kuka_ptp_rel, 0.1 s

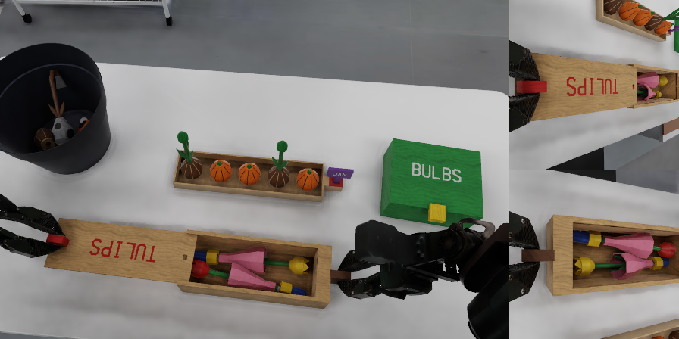R joints -17 -60 41 -123 -6 38 55, 332 -162 51, 1 50 -87, 100 -2 0, 14. L joints -27 76 -54 -79 30 -23 -65, 342 339 75, -2 -70 -71, -100 2 0, 14. Camera 151 -25 831, 43 4 -90, 10 -100 0

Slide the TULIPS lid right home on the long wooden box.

R: GRIP(0.0)
L: PTP_REL {A1 0.01, A2 0.27, A3 -0.04, A4 -1.83, A5 -0.21, A6 1.44, A7 0.97}
L: GRIP(0.0)
